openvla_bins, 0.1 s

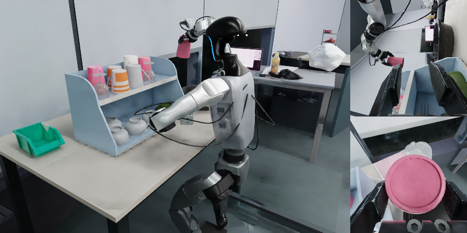R 52 -406 1405, -45 14 88, 87 -18 47, 64. L 44 -55 1147, 56 -51 66, 2 80 60, 36. Camera 528, 0 -93 -37

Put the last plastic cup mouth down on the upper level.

121 127 120 127 122 126 144 128 128 128 128 128 128 110
